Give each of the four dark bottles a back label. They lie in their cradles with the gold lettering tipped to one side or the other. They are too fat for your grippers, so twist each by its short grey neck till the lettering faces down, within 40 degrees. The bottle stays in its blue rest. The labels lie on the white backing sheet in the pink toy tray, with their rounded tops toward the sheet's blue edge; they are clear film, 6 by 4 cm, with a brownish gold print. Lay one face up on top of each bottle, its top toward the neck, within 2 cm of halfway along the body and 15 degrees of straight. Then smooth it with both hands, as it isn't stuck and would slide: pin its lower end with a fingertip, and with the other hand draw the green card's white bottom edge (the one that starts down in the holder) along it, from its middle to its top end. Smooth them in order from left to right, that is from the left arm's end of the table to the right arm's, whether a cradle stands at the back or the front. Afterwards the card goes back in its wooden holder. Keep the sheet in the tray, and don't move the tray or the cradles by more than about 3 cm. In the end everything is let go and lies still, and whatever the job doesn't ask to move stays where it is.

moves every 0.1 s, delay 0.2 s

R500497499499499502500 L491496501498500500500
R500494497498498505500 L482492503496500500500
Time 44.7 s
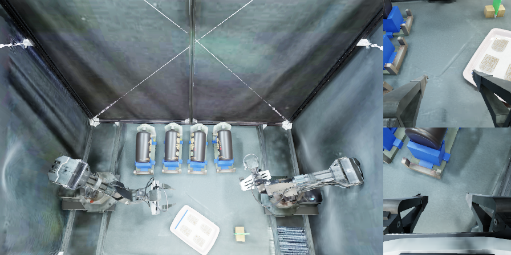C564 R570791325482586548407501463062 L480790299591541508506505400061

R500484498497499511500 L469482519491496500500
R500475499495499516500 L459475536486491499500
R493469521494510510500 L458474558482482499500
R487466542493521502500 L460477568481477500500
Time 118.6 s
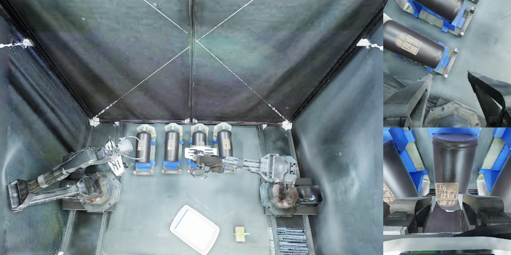C564 R512778361507583556600496494035 L430755335545586524546501411047

R497491505 L502505503
R498493503 L502505503
R499495503 L502504502
R499496502 L501502501
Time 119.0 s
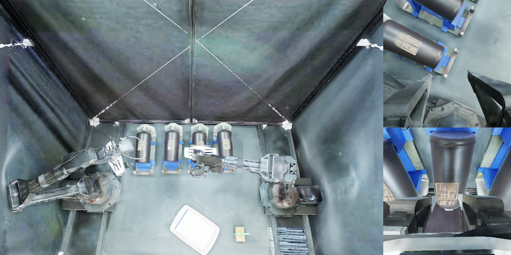C564 R511777361506583556600497493035 L430755335544587524547501411047

R500496501
R500497500
R500498500
R500498500
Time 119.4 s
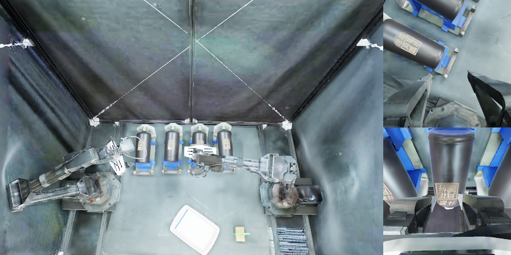C564 R511776362505582556600498493035 L430756336543587524547501412047

R500498500
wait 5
R497500501 L499493497503501497500
R495499502 L499487493505503493500
R495500502 L514487477506512493500
R497504501 L530491464505520495500
R499509501 L548503453505525501500
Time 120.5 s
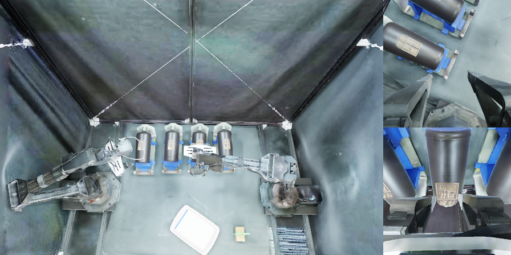C564 R510774362504582557600500492035 L431754334547584526546502411047

R499512501 L558510452506524505500
R500517502 L564514453508519504500
R500523504 L566515455509515502500
R501524504499500497500 L567516457510511498493
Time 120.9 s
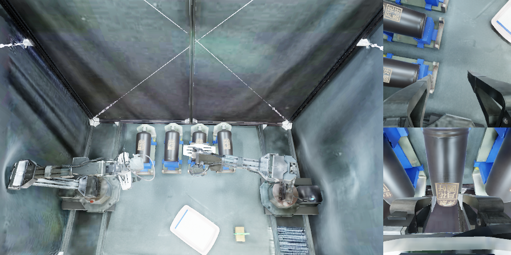C564 R509774363504582557600501492035 L449758316550585517518509402047

R503525503499500496500 L568517457510509496493
R503522502499500496500 L569517457509508492487
R503519500499500497500 L569516457507507490491
R503516500499500497500 L569516458505506488492
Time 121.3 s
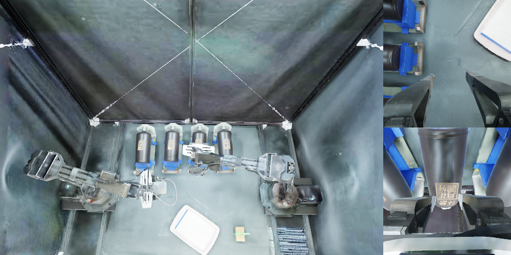C564 R509778364504582557600501492035 L468767303552583520508518402040

R503513499499499497500 L570516457503505487500
R504513499499499497500 L570516457500505486500
R504512499499500497500 L570515457499506486500
R504511500499500497500 L570514457497506485500
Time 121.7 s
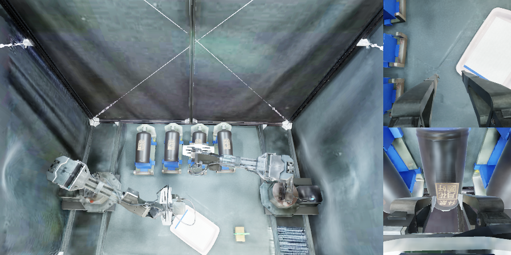C564 R509779364504582557600501492035 L491777288562576521505522403031

R503509500 L570513457495506485500
R502506499 L570513458493506485500
R501504499 L571512459493506485500
L572511461492506485500
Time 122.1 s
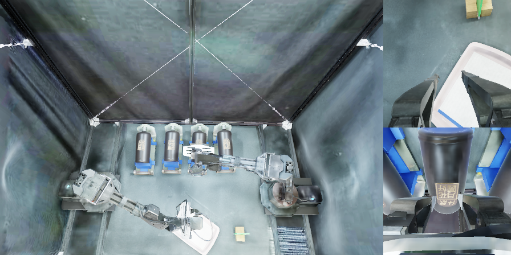C564 R510781364505583556600499492035 L517790271573567512502515401030

L573511463492505485500
L564506473493504487500
L556501483494502488500
L540492494495500490500
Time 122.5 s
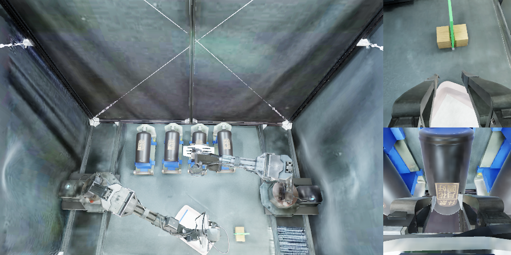C564 R510781364505583556600499492035 L536801259580559502498507400030

L528484500497499492500
L517477502498499494500
L512474502498499495500
L509473502499499495500
